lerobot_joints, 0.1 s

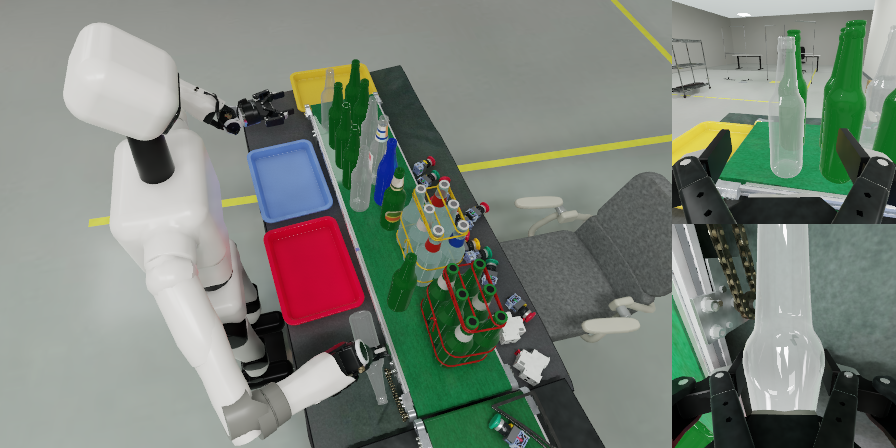R joints -23 -55 43 -88 -92 47 -23, 401 -355 30, 40 16 -90, -92 1 -40, 67. L joints 52 68 7 -120 -16 32 35, 333 472 230, 98 20 0, 20 -98 0, 88. Camera 227 -661 1215, 13 53 -84, 97 -23 0
{"right_j1.pos": -23.2, "right_j2.pos": -55.0, "right_j3.pos": 42.7, "right_j4.pos": -88.1, "right_j5.pos": -92.1, "right_j6.pos": 46.5, "right_j7.pos": -22.9, "right_grip.pos": 75, "left_j1.pos": 52.1, "left_j2.pos": 67.8, "left_j3.pos": 6.9, "left_j4.pos": -119.6, "left_j5.pos": -15.7, "left_j6.pos": 32.2, "left_j7.pos": 34.9, "left_grip.pos": 100}

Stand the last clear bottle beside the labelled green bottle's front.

{"right_j1.pos": -21.4, "right_j2.pos": -58.3, "right_j3.pos": 40.6, "right_j4.pos": -93.8, "right_j5.pos": -96.3, "right_j6.pos": 45.9, "right_j7.pos": -25.9, "right_grip.pos": 28, "left_j1.pos": 52.1, "left_j2.pos": 67.8, "left_j3.pos": 6.9, "left_j4.pos": -119.6, "left_j5.pos": -15.7, "left_j6.pos": 32.2, "left_j7.pos": 34.9, "left_grip.pos": 100}
